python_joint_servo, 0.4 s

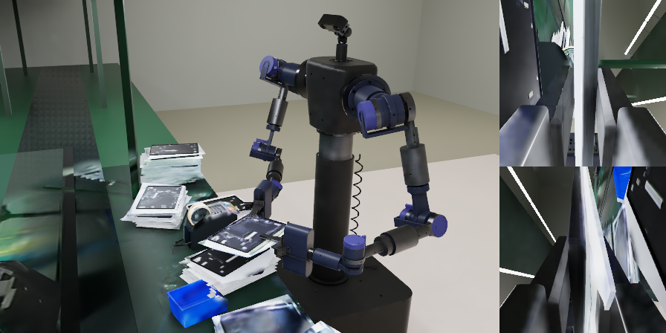R joints 114 -98 -139 -62 71 -13 33, 396 213 167, 63 78 -1, 0 -1 -100, 10. L joints 101 83 -116 -94 -103 64 3, 416 385 171, 58 -82 -1, -1 -2 100, 11. Camera 936 1677 930, -32 -88 -34, -94 34 0
right.servo_j([1.996, -1.713, -2.418, -1.079, 1.240, -0.229, 0.581])
right.gripper.move(0.010)
left.servo_j([1.759, 1.449, -2.017, -1.647, -1.804, 1.115, 0.059])
left.gripper.move(0.011)

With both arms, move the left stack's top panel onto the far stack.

right.servo_j([1.886, -1.698, -2.255, -1.227, 1.251, -0.101, 0.432])
right.gripper.move(0.000)
left.servo_j([1.735, 1.446, -1.933, -1.738, -1.732, 1.035, -0.056])
left.gripper.move(0.000)
